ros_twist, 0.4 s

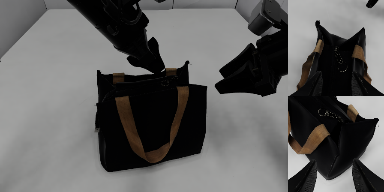R 311 -159 222, 30 63 -72, 90 -44 -1, 41. L 339 -23 241, 21 -55 -81, -93 -38 1, 34. Camera 27 -9 447, 72 1 -69, 1 -100 0

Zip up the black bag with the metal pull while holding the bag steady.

right_twist: {linear: {x: 0.000, y: 0.000, z: 0.000}, angular: {x: 0.00, y: 0.00, z: 0.00}}
right_gripper: {position: 0.042}
left_twist: {linear: {x: -0.002, y: 0.001, z: -0.003}, angular: {x: 0.00, y: 0.01, z: -0.01}}
left_gripper: {position: 0.035}
